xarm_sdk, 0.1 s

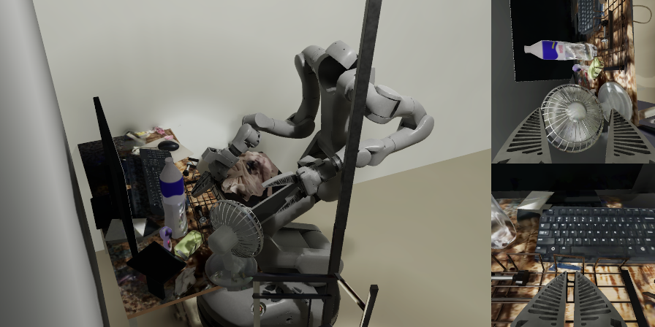R 550 -114 26, 70 -2 -71, -3 -100 0, 12. L 369 258 229, 94 -1 -34, -34 5 -94, 119. Camera 881 1421 1241, -28 -78 -56, -94 34 0
right.set_servo_cartesian([549.5, -114.1, 26.3, 179.9, -44.9, -1.6])
right.set_gripper_position(83)
left.set_servo_cartesian([368.8, 257.7, 228.6, -110.0, 2.3, -91.3])
left.set_gripper_position(841)

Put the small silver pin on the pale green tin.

right.set_servo_cartesian([544.6, -102.9, 50.4, 181.2, -47.5, 5.8])
right.set_gripper_position(64)
